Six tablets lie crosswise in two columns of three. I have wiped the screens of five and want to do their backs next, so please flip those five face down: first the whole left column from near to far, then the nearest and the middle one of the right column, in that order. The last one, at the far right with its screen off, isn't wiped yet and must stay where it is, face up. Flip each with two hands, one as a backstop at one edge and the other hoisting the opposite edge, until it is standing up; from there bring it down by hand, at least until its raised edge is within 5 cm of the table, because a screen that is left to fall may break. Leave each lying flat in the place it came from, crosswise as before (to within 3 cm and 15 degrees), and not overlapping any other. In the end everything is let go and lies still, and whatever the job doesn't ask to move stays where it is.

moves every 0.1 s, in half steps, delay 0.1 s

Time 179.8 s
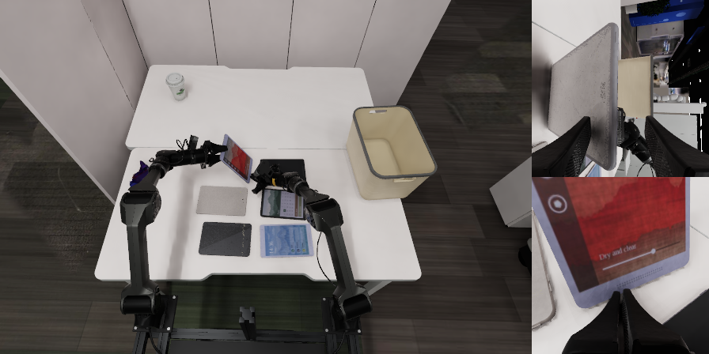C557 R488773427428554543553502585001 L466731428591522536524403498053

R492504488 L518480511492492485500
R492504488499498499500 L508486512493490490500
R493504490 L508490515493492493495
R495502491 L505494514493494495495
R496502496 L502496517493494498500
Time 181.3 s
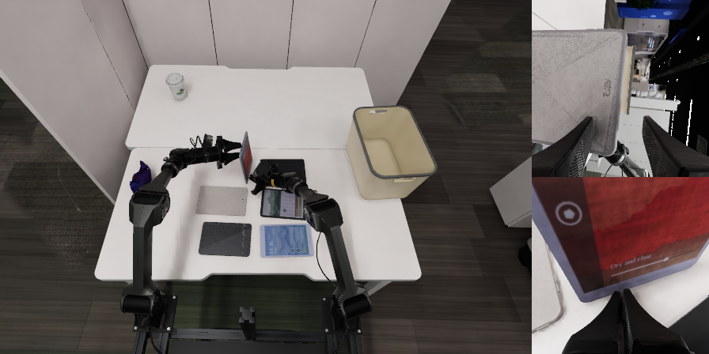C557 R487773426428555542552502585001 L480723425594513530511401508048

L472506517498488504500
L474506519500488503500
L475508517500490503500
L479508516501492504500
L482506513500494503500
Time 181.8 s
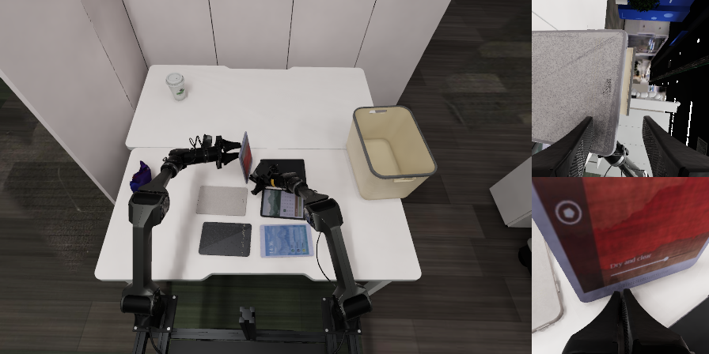C557 R487773426428555542552502585001 L479723426594514532512401509048

L491504508
hold
hold
hold
hold
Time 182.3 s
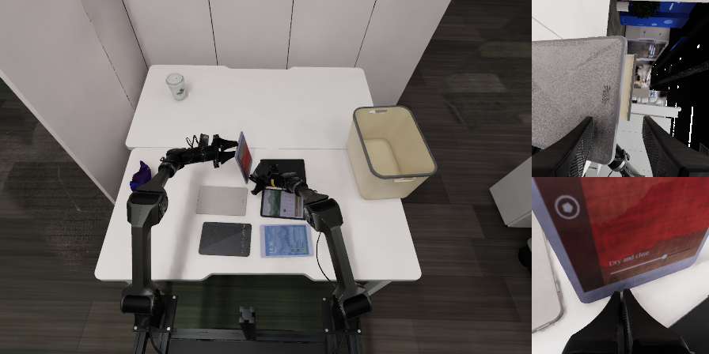C557 R487773426428555542552502585001 L476724427593515535512401509048

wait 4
R503498500 L508500500
R503498500501500501500 L513500502
R506486500503502503500 L515500505
R508474500504502504500 L518504508
R517450498503512506505 L515506513499500499500
R523428498501518507505 L515508519
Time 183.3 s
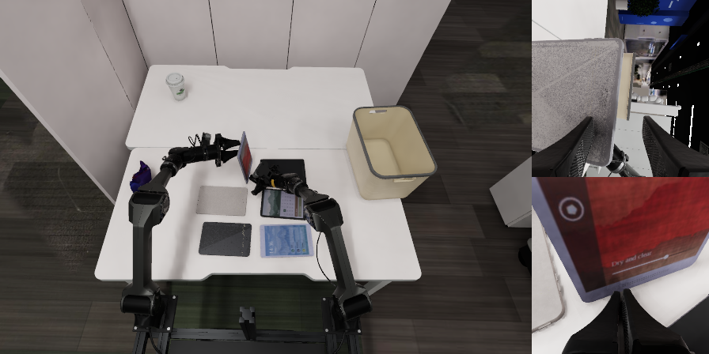C557 R487773425428554543552503585002 L478723428593514534512401508048

R525402501498530510507 L510508523500498497500
R527382505498540513506 L507508526
R518404508499532511500 L505508520
R514406503499532511517 L502506520499496499500
R516402499499534511517 L502506520499496499500
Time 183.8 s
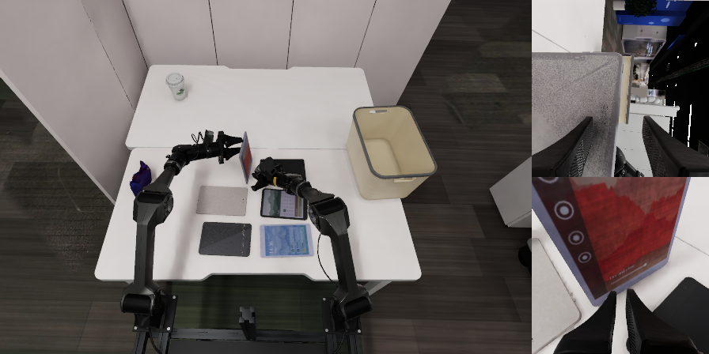C557 R491760423434553553567509573012 L480723432593512534511401507048

R514412498498532510508 L503508519
R513400499499534511519 L502508520499496496500
R514394498498538513519 L503508521
R513412499498532513510 L502508517
R513406496497534514520 L502504520499496496500
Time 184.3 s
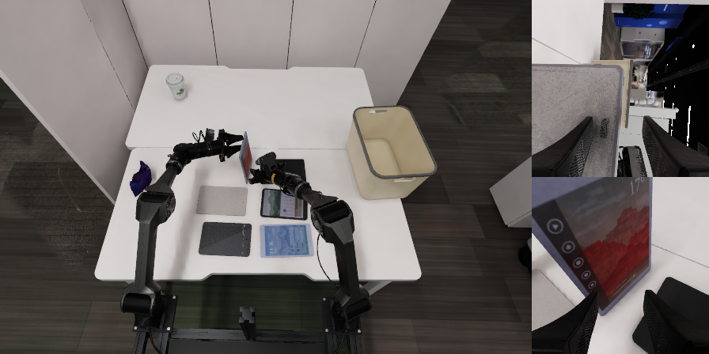C557 R493746422445553565581515556043 L481724435593511536510401506048

R515402492494536514520 L502504523499496496500
R513418494495530510510 L502504520
R510418493495532513514 L502504523499496496500
R512418492494536514513 L502504526500496494500
R505418493492542515513 L502506526500494494500
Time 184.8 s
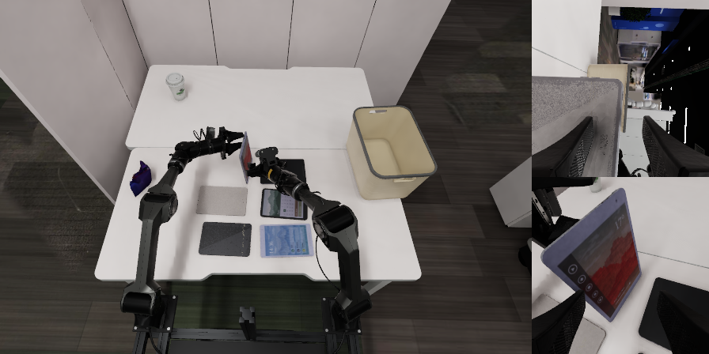C557 R494735420457554572590521538072 L481724439592509537507400505048

R495416494492544518507 L502506526500494494500
R480424496492540518508 L503506521499494496500
R475434496492534515505 L502502520499496496500
R478446496492528512500 L504502516499496496500
R480464496492522510500 L502502511
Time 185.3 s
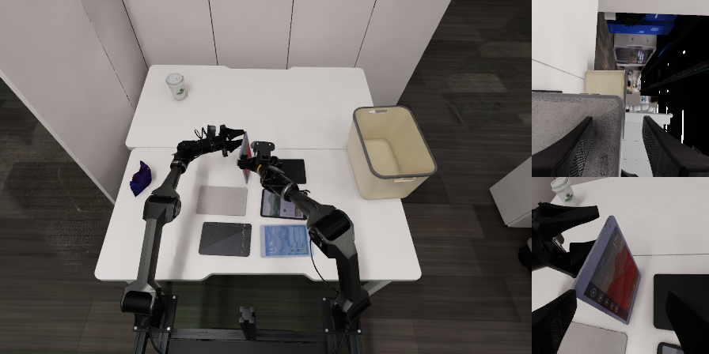C557 R491725418472557578595530512085 L482724443592506540505400504048

R483476499494518508500 L502506509
R486478499495514507500 L501506507
R486476499498512507500 L501506507499496499500
R486474499498512507500 L501506507
R486474502498512507500 L501506507
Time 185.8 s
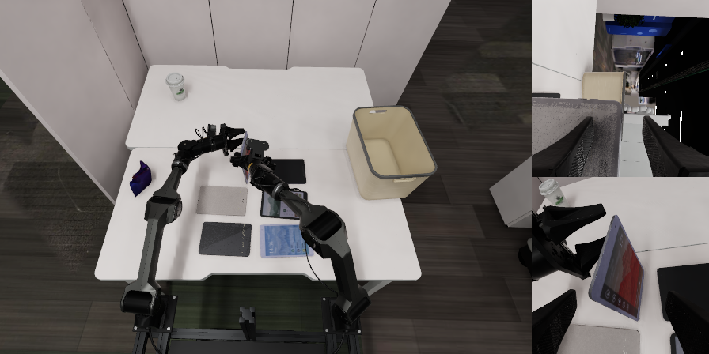C557 R486724418479560577595532501085 L482724444591505541504400504048

R487474501498510507500 L500506506
R493476501500508506500 L500504506
R499476501503506506500 L500504506
R501476501503504506500 L500504506
R503476503 L500504503
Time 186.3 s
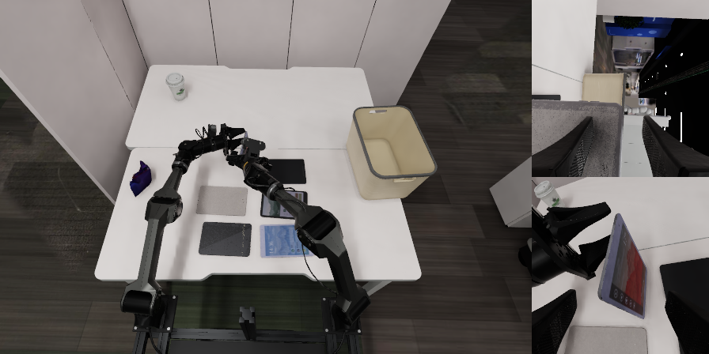C557 R484724418482561577594533496085 L482724445591505541504400504048

R503476503
R503476503
R504478502
R503480500
R503482500
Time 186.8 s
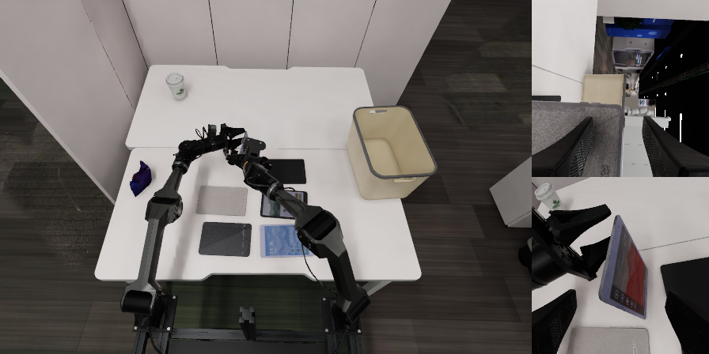C557 R484723418482561577594534495085 L482725445591505542504400505048

R501486501
R501492501
hold
hold
hold
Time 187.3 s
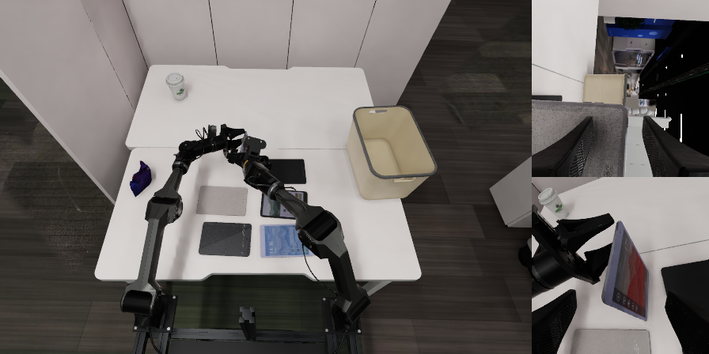C557 R484721418481560578594535496085 L482725445591505542504400505048

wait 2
R496520522500500500494
R494538546500500500494
R494542546
R495550545497498497488
R494548541497498497488
R490534531499496499480 L501498501
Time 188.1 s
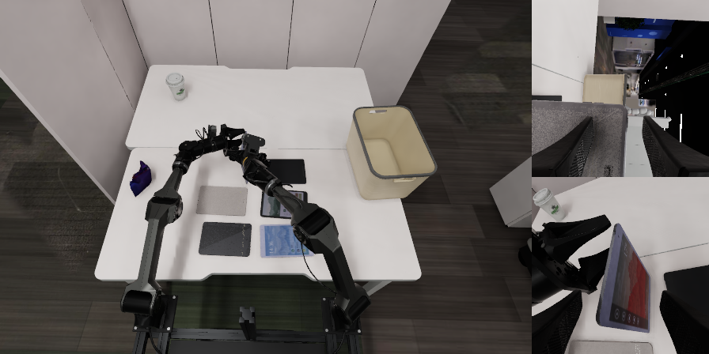C557 R483725425482560578593535495072 L482725445591505542504400505048

R491524519499498499486
R492518510499498499477
R493514507499498499483
R496514504499498499474 L501504501
R497516503497498497481 L500506500
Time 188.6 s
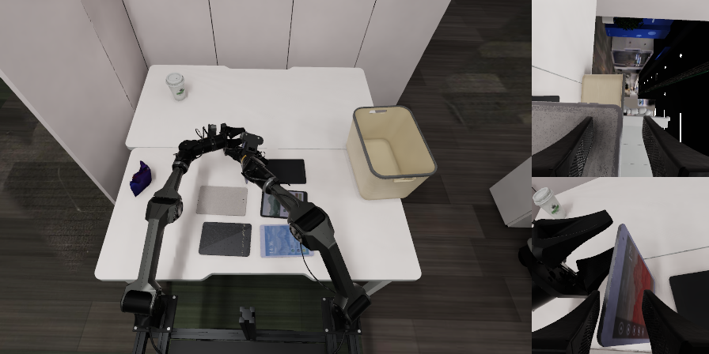C557 R481727428481559578593536496035 L482724445591505542503400504048

R497514503497498497469 L489508499498500504492
R497514503497500497477 L475510499497500508492
R497512500499498501488 L445512496497502514477
R487504498500496508494 L422508492496504520480
R486492497502494511494 L416504488498506521490
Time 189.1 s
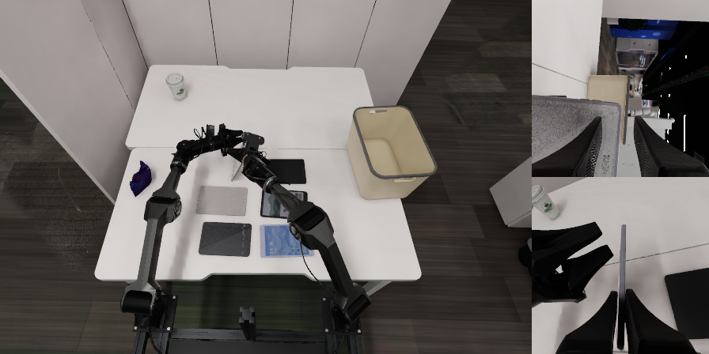C557 R483729428483561577593535493006 L479726446590509542507400506027

R486496499502494517494 L409506486497502527489
R487496501502494523494 L409512483496498531489
R487496501502494523494 L419512482497498530494
R489500502500492524494 L425526477497500535500
R489502502500492527494 L426538473497502541500
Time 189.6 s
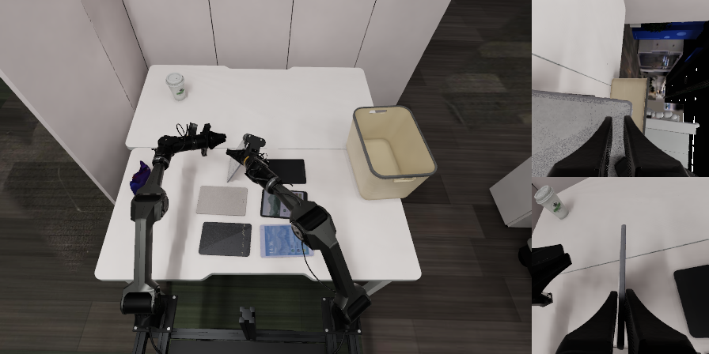C557 R481731428475560576590543495006 L462729444587527542525404509011

R489498502502494523494 L449534476497504532500
R489500502502494523494 L450542475497506535500
R489504502502492523494 L445550472495506539500
R489508502499492525494 L439560466492508545500
R489510502500494527494 L438566465492508548500
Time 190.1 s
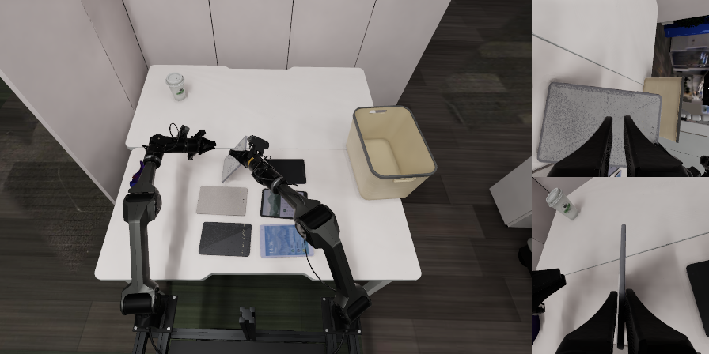C557 R481733428465557574584555497006 L451737440578549539549413511011

R490510501502494526494 L435568467491510549495
R490512501503494524494 L438570467491510549495
R490514501503496521494 L440570470489508548500
R490514504505498523494 L443568471488506549500
R490520504505498523494 L447568472488504549496
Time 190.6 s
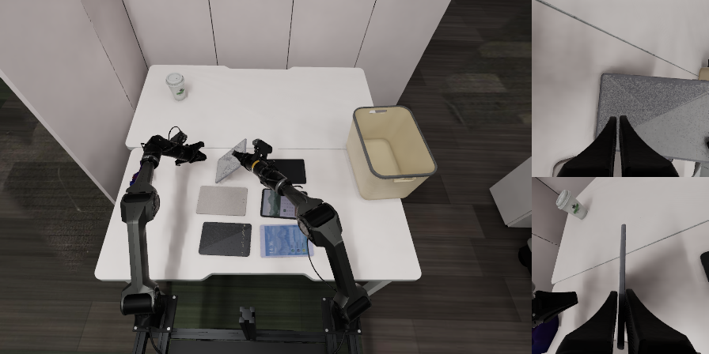C557 R480737428456553573574567497006 L439752434560574531575435511003

R490528507505498526494 L453566472489504548500
R491542508504498531494 L467562482495504548500
R490554509504498534494 L474558489498502548500
R491554508506498533494 L493552495502504547500
R494550505506498527494 L510546499504506545500
